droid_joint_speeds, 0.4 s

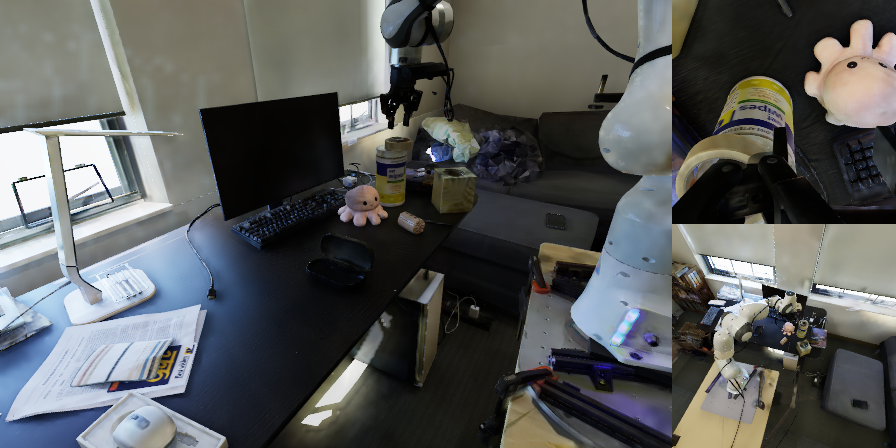R joints -41 19 9 -98 -3 125 -2, 566 -376 313, 10 -7 -99, 48 87 -1, 53. Camera 154 625 504, 50 -75 -44, -85 -53 -5

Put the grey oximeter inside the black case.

[-0.05, 0.51, -0.08, 0.75, 0.00, -0.20, 0.02, 0.47]
